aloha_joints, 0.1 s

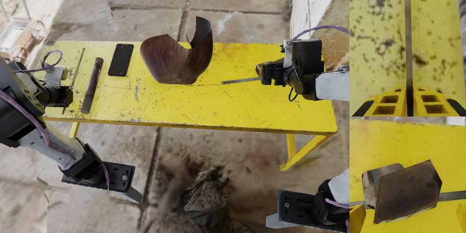R joints 16 99 45 9 5 4, 407 -205 56, 69 11 -72, 18 -98 2, 92. L joints 49 89 36 -14 21 41, 241 499 29, 51 5 -86, 8 -100 -1, 6. Camera -114 -9 728, 42 16 -89, 18 -98 -9
[0.855, 1.547, 0.631, -0.250, 0.362, 0.710, 0.06, 0.287, 1.736, 0.779, 0.159, 0.090, 0.064, 0.98]

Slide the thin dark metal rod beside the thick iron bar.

[0.861, 1.591, 0.600, -0.186, 0.365, 0.711, 0.00, 0.286, 1.784, 0.795, 0.242, 0.094, 0.059, 0.98]
